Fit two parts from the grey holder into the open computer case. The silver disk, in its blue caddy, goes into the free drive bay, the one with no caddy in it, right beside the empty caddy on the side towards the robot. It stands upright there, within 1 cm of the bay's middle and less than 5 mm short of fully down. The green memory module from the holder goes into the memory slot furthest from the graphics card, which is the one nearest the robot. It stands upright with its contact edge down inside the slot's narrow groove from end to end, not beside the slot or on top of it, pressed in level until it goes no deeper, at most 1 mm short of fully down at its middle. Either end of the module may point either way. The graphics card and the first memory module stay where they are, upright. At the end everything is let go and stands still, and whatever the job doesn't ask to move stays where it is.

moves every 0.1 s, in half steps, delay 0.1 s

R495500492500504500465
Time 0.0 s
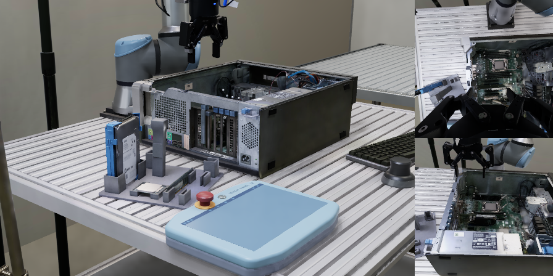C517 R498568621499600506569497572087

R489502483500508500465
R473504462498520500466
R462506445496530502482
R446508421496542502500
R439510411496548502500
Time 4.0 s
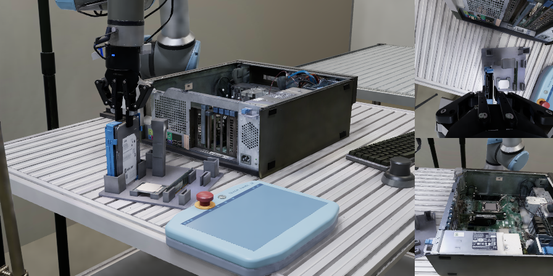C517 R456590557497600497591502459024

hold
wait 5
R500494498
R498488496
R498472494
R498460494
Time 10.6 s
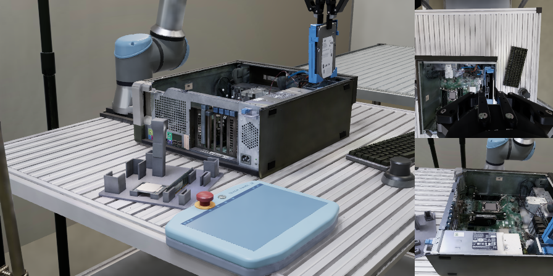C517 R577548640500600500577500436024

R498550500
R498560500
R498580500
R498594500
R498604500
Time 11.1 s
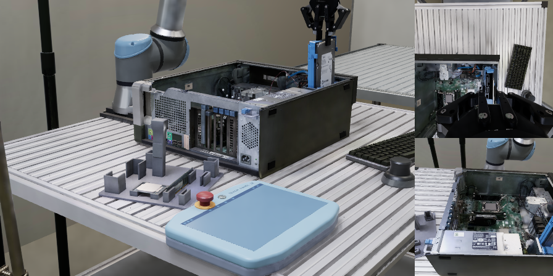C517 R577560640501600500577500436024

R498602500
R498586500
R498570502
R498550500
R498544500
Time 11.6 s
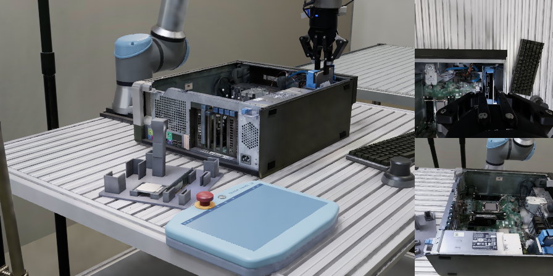C517 R577579640501600500577500436024

R498534500
R498532500
R498520502
R498512502
R498506502
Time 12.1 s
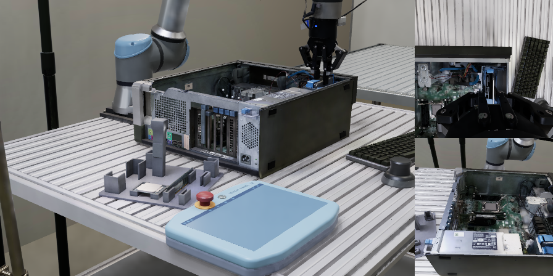C517 R577584640501600500577500436023

R498506500
R498506500
R498506500
R498504500
hold
hold
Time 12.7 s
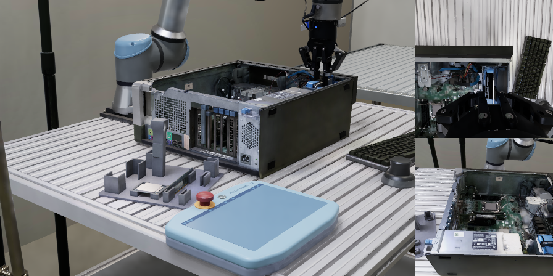C517 R577585640500600500577500436023

R500500500500502500514
R500500500500500500506
R500500500500500500506
hold
hold
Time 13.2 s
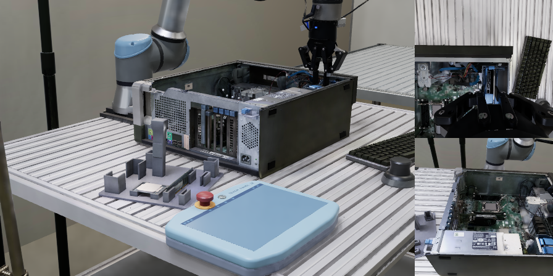C517 R577585640500600501577500436029

hold
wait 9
R500488500
R500476500
R500442500
R500416500
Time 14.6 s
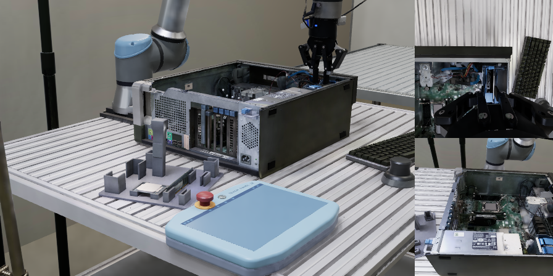C517 R577583640500600501576501436029

R495412492
R487426485
R474456472
R467474463498496500500
R445492439498494500500
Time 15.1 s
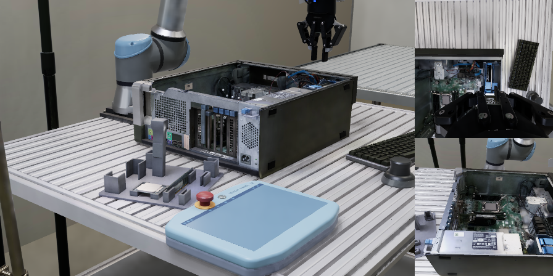C517 R574568637500600501577501436029

R428496424498490500500
R409498404500490500500
R406498400500490500500
R400498396500490500500
R402498398500490500500
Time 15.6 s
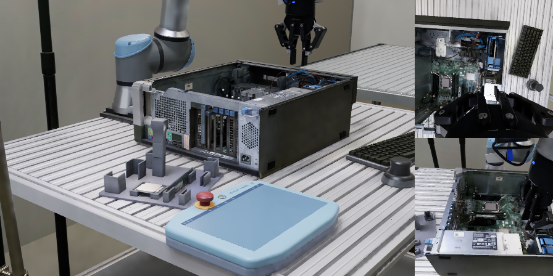C517 R556568618500600500581500441029

R402496396500490500500
R402498396500490500500
R402498396498490500500
R402500396498490500500
R402498396498490500500
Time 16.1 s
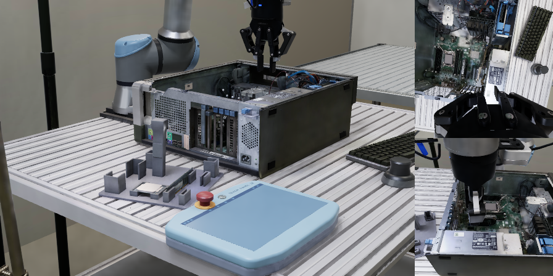C517 R534567594500600500585500448029

R402500394500490500500
R402500396500490500500
R402500396500490500500
R402500396500488500500
R404500396500488500500
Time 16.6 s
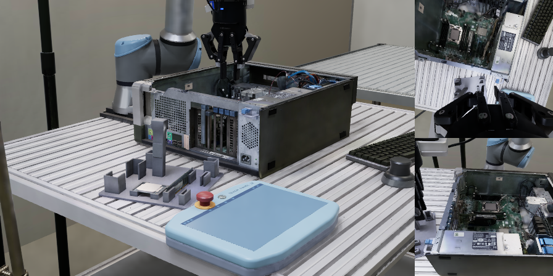C517 R511567570500600500589500455029

R406502400500490500500
R409504404500490500500
R424520420500490500500
R437532431500490500500
R454570450
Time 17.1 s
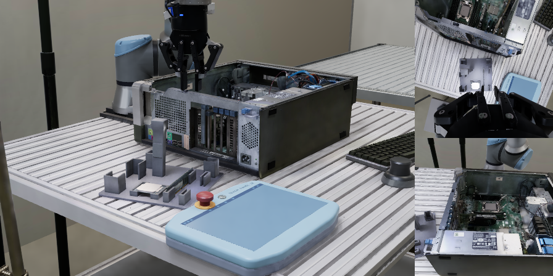C517 R491569549500600500593500462029

R461598457
R480626478
R491630489
R500614500
R500596500
